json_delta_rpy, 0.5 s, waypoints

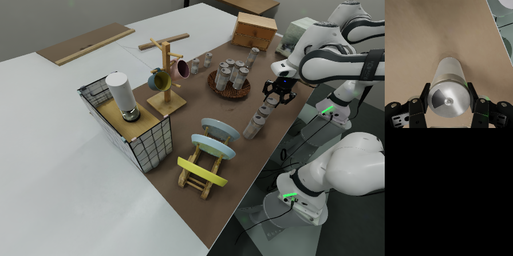R 316 -287 113, -3 -3 -100, -87 49 1, 57. L 326 228 120, -3 1 -100, 100 0 -3, 57. Camera 298 928 619, 32 -49 -81, -74 -66 11

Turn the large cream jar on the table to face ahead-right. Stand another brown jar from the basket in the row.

{"right": {"position": {"x": -0.3, "y": 7.5, "z": -6.9}, "rotation": {"roll": 2.1, "pitch": -1.7, "yaw": -1.2}, "grip": 0.19}, "left": {"position": {"x": -5.2, "y": 4.2, "z": -11.6}, "rotation": {"roll": -0.7, "pitch": -1.6, "yaw": 0.9}, "grip": 0.20}}
